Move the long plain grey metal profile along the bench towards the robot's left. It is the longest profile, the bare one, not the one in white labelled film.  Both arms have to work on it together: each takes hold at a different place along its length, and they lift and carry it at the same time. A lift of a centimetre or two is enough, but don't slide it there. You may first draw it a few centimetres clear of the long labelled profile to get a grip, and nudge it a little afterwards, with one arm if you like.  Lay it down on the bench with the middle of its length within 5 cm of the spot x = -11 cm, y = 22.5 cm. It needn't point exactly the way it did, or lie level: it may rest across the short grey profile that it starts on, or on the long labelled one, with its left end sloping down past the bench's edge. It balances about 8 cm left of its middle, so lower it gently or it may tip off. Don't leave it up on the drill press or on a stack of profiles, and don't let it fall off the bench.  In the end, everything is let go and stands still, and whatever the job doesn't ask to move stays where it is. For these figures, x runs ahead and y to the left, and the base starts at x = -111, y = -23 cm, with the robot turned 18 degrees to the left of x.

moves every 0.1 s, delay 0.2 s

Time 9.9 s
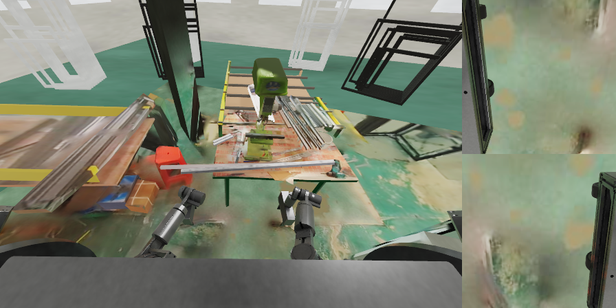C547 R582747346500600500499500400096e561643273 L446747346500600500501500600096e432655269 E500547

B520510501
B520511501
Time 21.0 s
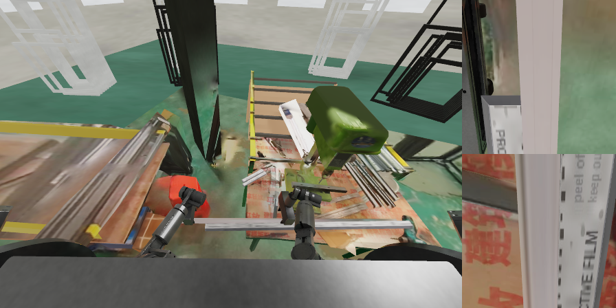C547 R583748347500600500499500400063e563644274 L446749346500600500501500600065e431655269 E500547

R511506506 L501513500e480510507
R509505506 L498513500
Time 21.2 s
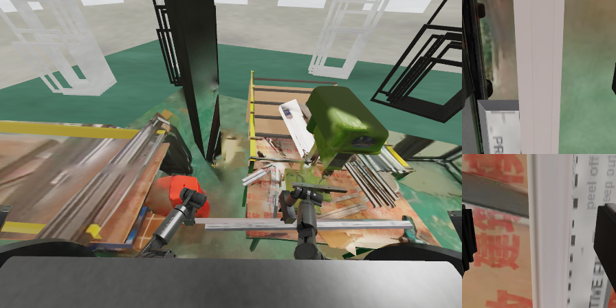C547 R584749348499600500499500400048e566647274 L447752346501600500501500600060e430656270 E500547

R507505505 L499511500
R505506505e519513501 L500510500500499501500
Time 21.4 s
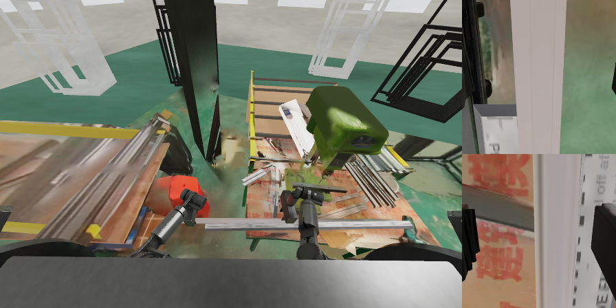C547 R586750349500600500500500400047e569649275 L447755346500600500501500600060e426658271 E500547

R505506505e521514500 L500509500e488504507
R508506503 L500508500e485505507
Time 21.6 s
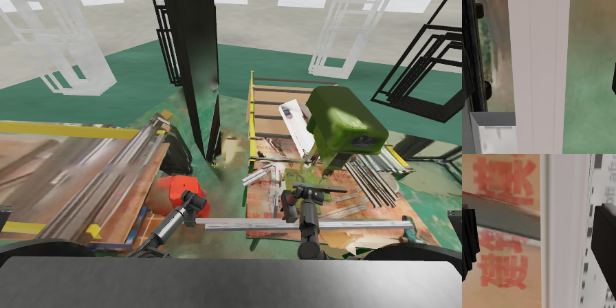C547 R587751351499600500499500400047e571650276 L447757346500600500501500600060e425658272 E500547

R504505502 L498508500
R502505502 L499507500
